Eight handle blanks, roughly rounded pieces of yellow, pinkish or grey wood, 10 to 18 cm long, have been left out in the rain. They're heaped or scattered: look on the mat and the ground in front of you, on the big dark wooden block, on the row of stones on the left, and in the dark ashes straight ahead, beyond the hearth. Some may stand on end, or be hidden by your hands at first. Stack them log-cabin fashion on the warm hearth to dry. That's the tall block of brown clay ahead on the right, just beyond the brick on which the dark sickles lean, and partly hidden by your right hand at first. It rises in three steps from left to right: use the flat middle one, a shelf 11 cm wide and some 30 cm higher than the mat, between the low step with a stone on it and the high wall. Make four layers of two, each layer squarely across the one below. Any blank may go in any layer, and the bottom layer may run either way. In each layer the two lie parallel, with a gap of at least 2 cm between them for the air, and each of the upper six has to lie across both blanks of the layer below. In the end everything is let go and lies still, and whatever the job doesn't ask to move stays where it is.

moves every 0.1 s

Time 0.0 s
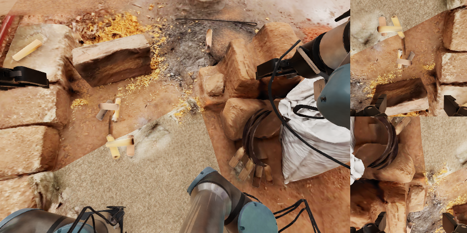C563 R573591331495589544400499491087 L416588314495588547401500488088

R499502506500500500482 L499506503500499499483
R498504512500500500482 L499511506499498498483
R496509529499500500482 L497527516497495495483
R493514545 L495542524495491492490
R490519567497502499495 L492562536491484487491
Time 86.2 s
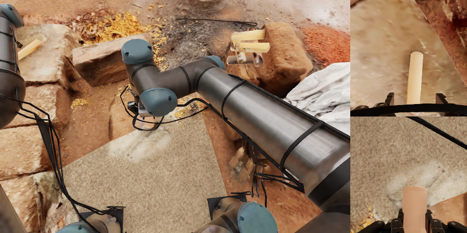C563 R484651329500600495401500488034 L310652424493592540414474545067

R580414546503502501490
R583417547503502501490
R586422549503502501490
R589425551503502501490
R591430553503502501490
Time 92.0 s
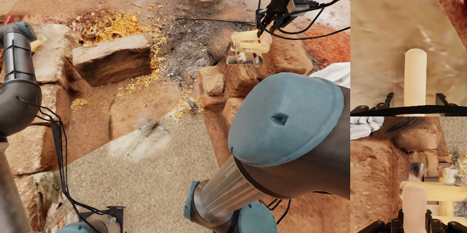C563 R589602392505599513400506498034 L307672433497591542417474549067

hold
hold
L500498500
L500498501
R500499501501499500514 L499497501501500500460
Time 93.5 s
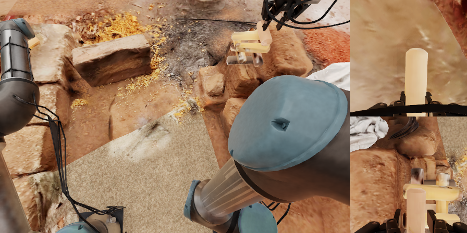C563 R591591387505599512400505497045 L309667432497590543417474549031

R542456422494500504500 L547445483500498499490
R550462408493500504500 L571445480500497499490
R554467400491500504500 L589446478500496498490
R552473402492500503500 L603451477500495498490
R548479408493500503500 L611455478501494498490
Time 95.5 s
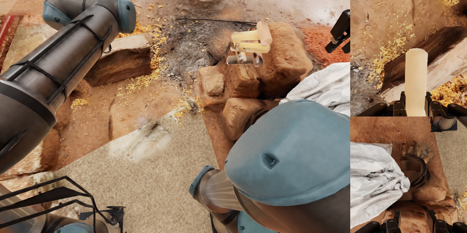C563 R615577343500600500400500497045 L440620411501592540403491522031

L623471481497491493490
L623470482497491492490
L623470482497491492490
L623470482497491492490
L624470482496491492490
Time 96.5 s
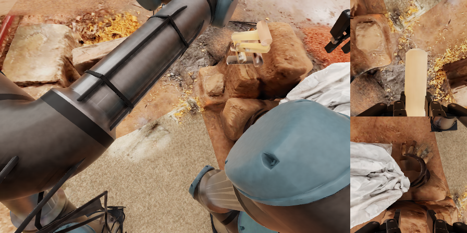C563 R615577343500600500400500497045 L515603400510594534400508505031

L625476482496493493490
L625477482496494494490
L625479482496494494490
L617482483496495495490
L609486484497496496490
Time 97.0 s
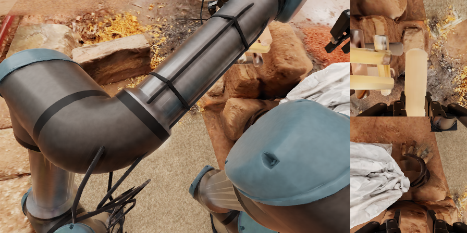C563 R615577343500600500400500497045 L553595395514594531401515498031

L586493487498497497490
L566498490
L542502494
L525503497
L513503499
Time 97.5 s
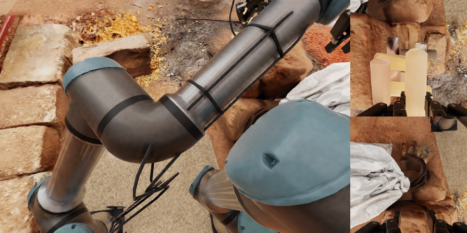C563 R615577343500600500400500497045 L571594392516594530402518496031

L506502500
L503502500
L501502501
L501502501
L500502501
L500502501
L500502501
L500502501
L500502501
L500502501
L500502501
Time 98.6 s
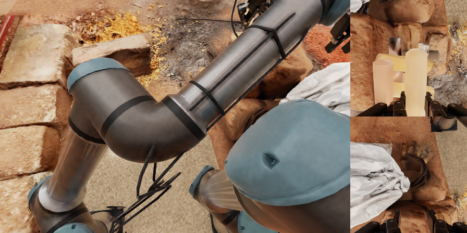C563 R615577343500600500400500497045 L572594392515594530402517496031

hold
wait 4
L498507500499500503490
L497514501499500506490
L497521501499500509490
L498526500499500511490
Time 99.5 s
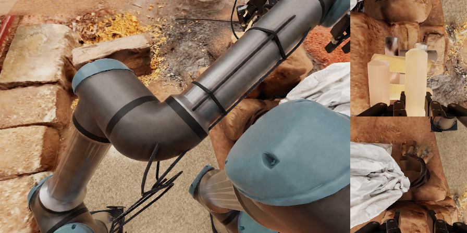C563 R615577343500600500400500497045 L572597392511595529401513496031

L499524500499500509490
L500521500500500507490
L500514500500500504490
L500509499
L500506499
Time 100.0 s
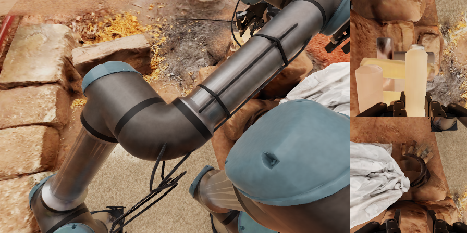C563 R615577343500600500400500497045 L571603393505596529400507495030

L501503499
hold
hold
hold
L501499499500501500514
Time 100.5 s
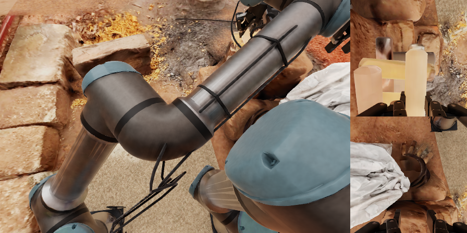C563 R615577343500600500400500497045 L571603393505596529400506495030

L500499499500501500511
L500499499500501500511
L500499499500500500511
L500499499500500500511
L500498499
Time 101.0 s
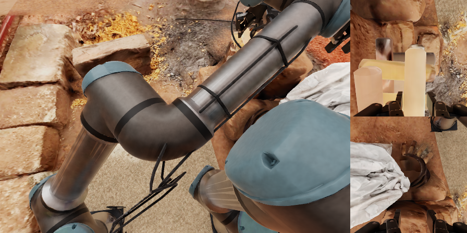C563 R615577343500600500400500497045 L572604392505596529400506496041

L500498499
L500498500
L499498500
L499498500
L500498500
L500498500
L500498500
L500498500
L499498500
L499498500
hold
L499492498500500498500
L498486496500500496500
L495466490500500491500
L491449484500500486500
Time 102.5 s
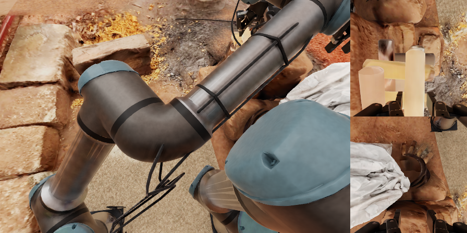C563 R615577343500600500400500497045 L571600391508595529401509496041

L485434478500500483540
L479425473501500481540
L479434476501500485540
L480445479501500489540
L485463486500500494537
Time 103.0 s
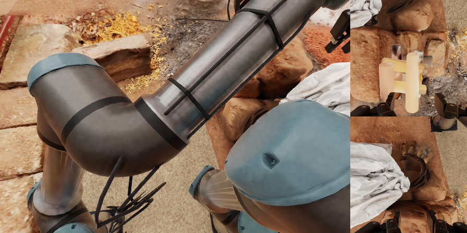C563 R615577343500600500400500497045 L566581384523593529403525496073

L490478491500500497522
L494488495500500499508
L497494498500500499507
L498496499
L499498500
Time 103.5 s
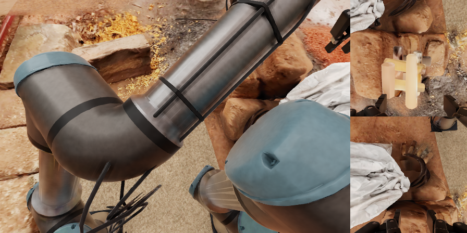C563 R615577343500600500400500497045 L565577383524592529404527496087

hold
hold
hold
hold
hold
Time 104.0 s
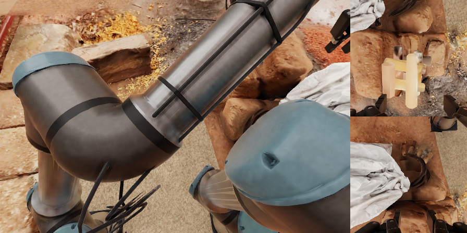C563 R615577343500600500400500497045 L564577383525592529404527496087

hold
hold
hold
hold
hold
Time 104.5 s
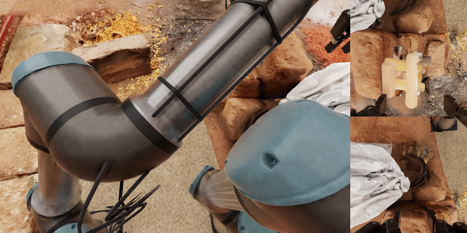C563 R615577343500600500400500497045 L564577383525592529404527496087

hold
hold
hold
hold
hold
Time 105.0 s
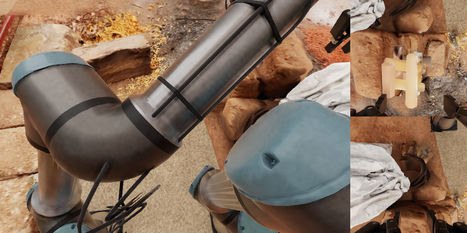C563 R615577343500600500400500497045 L564577383525592529404527496087

done
